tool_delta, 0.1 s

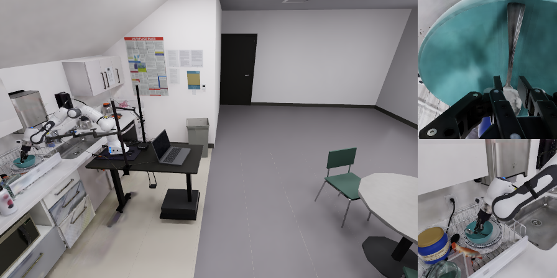R -1832 1090 1679, -30 87 -40, 80 0 -60, 26. Camera 1231, 0 45 89, 100 0 0

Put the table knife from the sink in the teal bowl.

R508500445500500500501
